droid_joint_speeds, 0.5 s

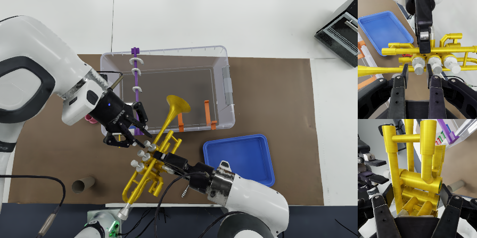R joints 5 -25 34 -134 104 144 6, 405 59 367, 32 89 -33, -41 -18 -89, 76. L joints 8 17 -32 -73 -39 69 84, 463 97 415, -54 -55 -64, -83 48 29, 32. Camera 460 4 891, 13 -1 -99, 1 -100 1

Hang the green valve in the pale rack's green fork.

[0.00, 0.00, 0.00, 0.00, 0.00, 0.00, 0.00, 0.59, 0.00, -0.02, -0.01, -0.04, 0.00, 0.03, 0.01, 0.65]
